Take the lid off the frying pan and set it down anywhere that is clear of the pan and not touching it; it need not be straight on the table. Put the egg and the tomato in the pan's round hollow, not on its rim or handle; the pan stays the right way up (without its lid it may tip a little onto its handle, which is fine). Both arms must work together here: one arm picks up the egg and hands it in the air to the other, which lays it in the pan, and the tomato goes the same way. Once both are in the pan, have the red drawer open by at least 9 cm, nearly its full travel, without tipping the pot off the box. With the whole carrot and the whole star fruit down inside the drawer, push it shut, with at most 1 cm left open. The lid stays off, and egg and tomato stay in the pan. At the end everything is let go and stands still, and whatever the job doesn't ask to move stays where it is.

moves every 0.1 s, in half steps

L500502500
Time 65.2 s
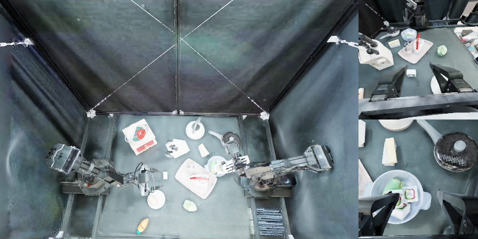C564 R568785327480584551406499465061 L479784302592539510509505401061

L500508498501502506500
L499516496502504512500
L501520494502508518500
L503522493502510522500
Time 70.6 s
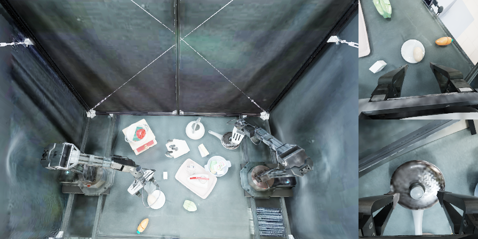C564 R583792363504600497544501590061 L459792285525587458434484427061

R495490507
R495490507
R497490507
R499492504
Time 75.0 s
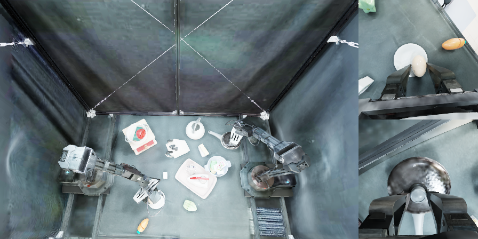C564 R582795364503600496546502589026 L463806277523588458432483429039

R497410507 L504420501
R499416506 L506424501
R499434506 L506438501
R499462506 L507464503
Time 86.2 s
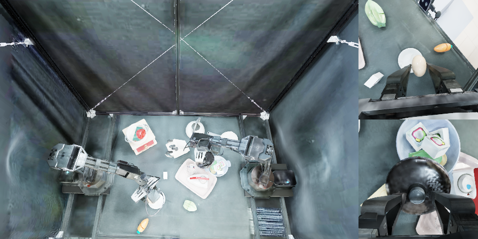C564 R537797333535591478521515597036 L464794276524587457431484429039

R504504501502498498471
R503504505500500498478
R505502505500500498478
R503502505500500498478
R505504503
R505504503
R505502503
R505504503
R505494503
R503482505
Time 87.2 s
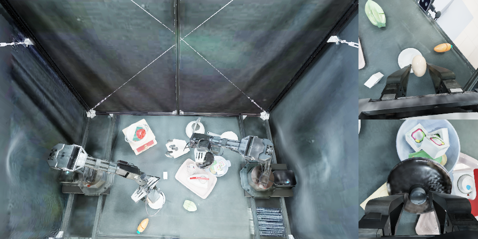C564 R537796333536591478521515597029 L464794276524587457431484429039

R505462503502500502490
R503446504505502505485
R501440504512502520485
R502446502516502529485
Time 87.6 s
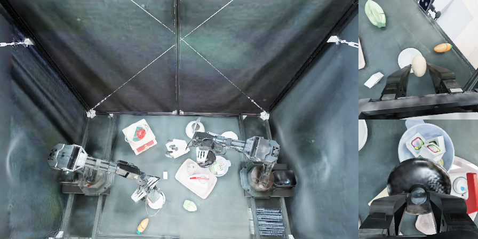C564 R539789333531593482521512597025 L464794276524587457431484430039

R502456500522500537490
R504464497524500540490
R503468495524500540490
R504470497524500540490
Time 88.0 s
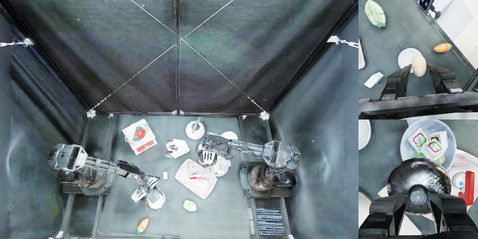C564 R540783332509599495519503598025 L464794276524587457431484430039

R502478498518500529490
R498484500513500522490
R498492500506500511490
R496496501503500505490
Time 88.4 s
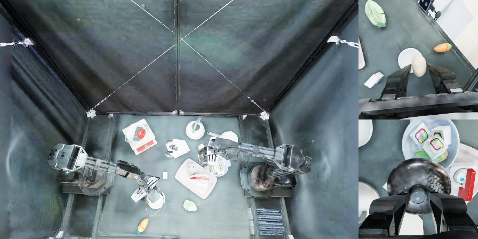C564 R541781332498600502519498598025 L464794276524587457431484430039

R496498499
R496500501
R496498501
R494498501
R496498501
hold
R496498501
R496498501
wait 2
R501500485500492500490
R510500449500468500490
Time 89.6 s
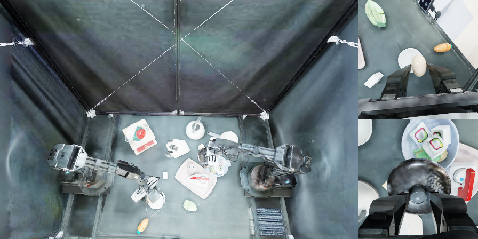C564 R541780331497600503515498599025 L464794276524587457431484430039

R530502402500438500490
R558508362500410498490
R585516344500390498490
R609526350500382498490
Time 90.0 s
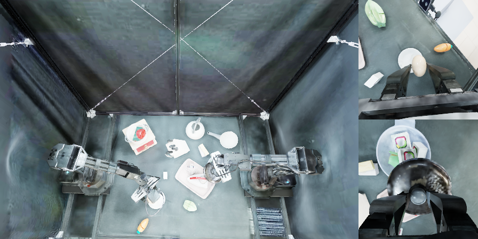C564 R550781307495600501459497591025 L464794276524587457431484429039

R619532370500384498490
R619536401499394496490
R603536433501414496490
R574530463501444496490
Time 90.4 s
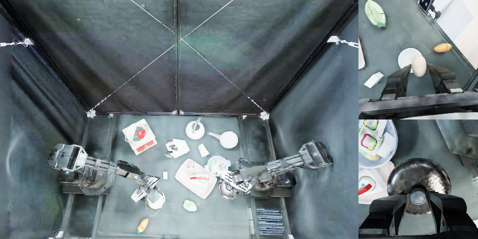C564 R568785290495600497414497551025 L464794276524587457431484429039

R540520486501472496490
R518516500501490496490
R509512504
R507510503
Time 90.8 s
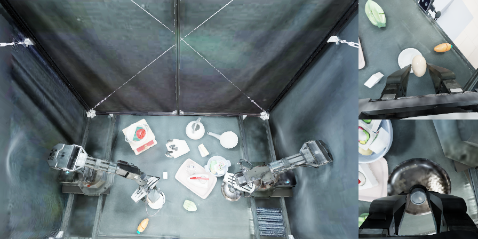C564 R571786289496600497410497543025 L464794276524587457431484429039

R509510502
R509510502
R505508503
R502506502
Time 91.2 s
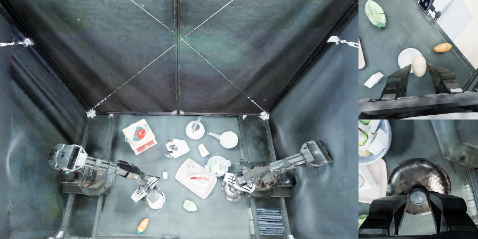C564 R572787289497600497410498543025 L464794276524587457431484429039

hold
hold
R500514502
R500526502
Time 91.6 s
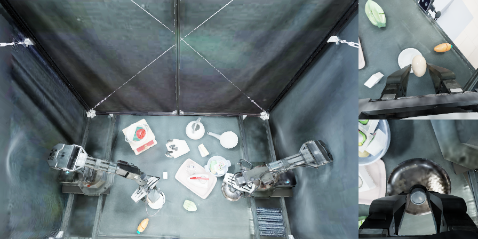C564 R572788289497600497410499543025 L464794276524587457431484429039

R500520500
R500520500
R500526500
R500532500
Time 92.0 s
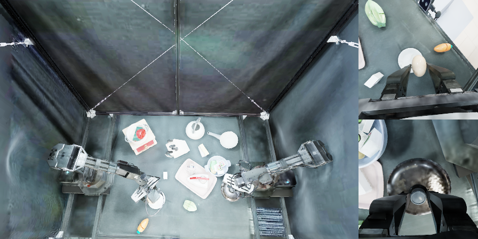C564 R572792289497600497410499543025 L464794276524587457431484429039

R500534500
R500522500
R500522500
R500526500
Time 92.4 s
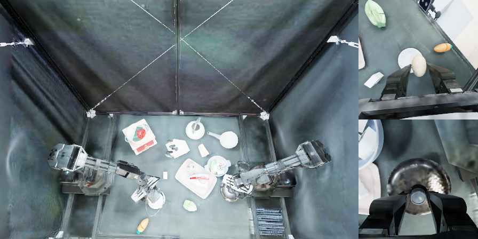C564 R572797289497600497410499543025 L464794276524587457431484429039

R500532500
R500534500
R500522500
R500522500
